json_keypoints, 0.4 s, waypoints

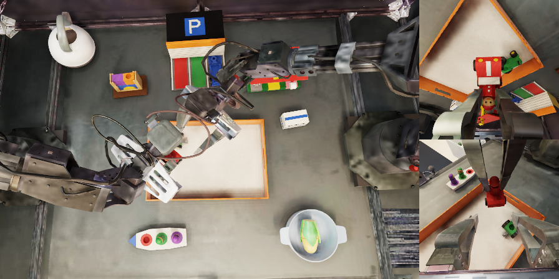R 25 37 118, -60 62 -50, 72 69 0, 55. L -14 83 130, 35 -35 -87, 71 70 1, 17. Camera -108 -17 725, 22 1 -98, -4 -100 -2
{"right": {"points": [97.4, -37.2, 178.5, -1.8, 11.2, 118.3, 52.4, 63.6, 118.2]}, "left": {"points": [-56.4, 124.4, 234.7, -1.0, 95.8, 130.6, -27.3, 70.0, 130.2]}}

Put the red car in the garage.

{"right": {"points": [93.5, -32.7, 185.9, -5.6, 15.8, 125.3, 48.5, 69.1, 127.1]}, "left": {"points": [-56.5, 123.6, 235.1, -6.1, 90.3, 130.8, -22.6, 74.2, 130.5]}}
